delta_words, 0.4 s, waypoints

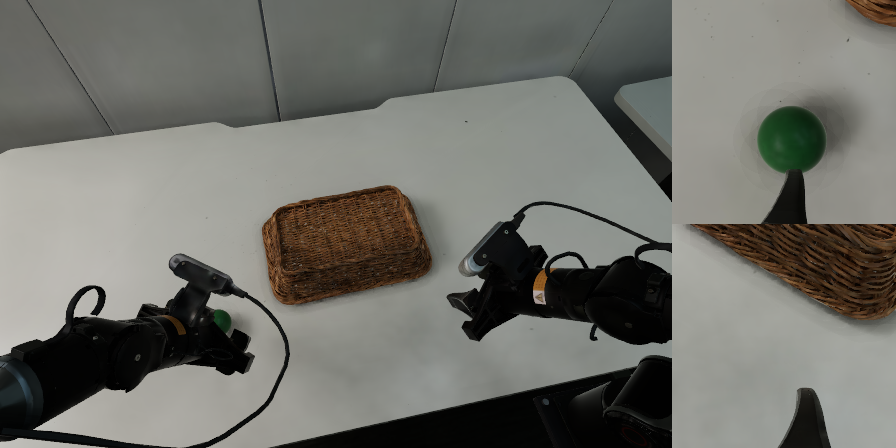R 198 541 238, -38 83 41, 72 -1 69, 57. L -169 568 178, 18 91 37, 90 0 -44, 75. Camera 663, 0 84 54, 100 0 0

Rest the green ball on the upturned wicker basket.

R right 12 up 5 away 8 tipnear 1 cw 8 tipleft 1 open 1 L left 25 up 10 away 3 ccw 12 tipright 2
